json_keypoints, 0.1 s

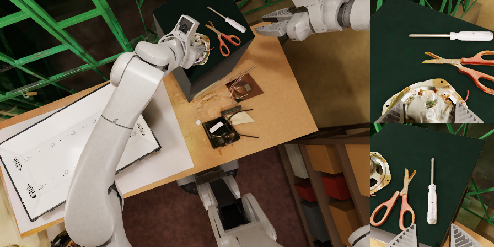R 671 -221 497, 46 37 -81, 62 -78 0, 37. L 691 -1 455, 40 -45 -80, -75 -66 -1, 56. Camera 381 120 1167, 8 -3 -100, -28 -96 0
{"right": {"points": [615.8, -265.7, 594.0, 653.7, -198.9, 497.5, 689.1, -243.6, 497.3]}, "left": {"points": [642.3, 53.2, 550.4, 662.0, -26.0, 454.5, 719.6, 24.3, 455.2]}}

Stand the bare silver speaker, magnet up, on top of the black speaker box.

{"right": {"points": [615.8, -265.5, 594.2, 653.4, -198.3, 497.7, 689.6, -243.9, 497.5]}, "left": {"points": [641.6, 50.7, 551.0, 676.2, -16.2, 455.8, 703.5, 7.4, 456.0]}}
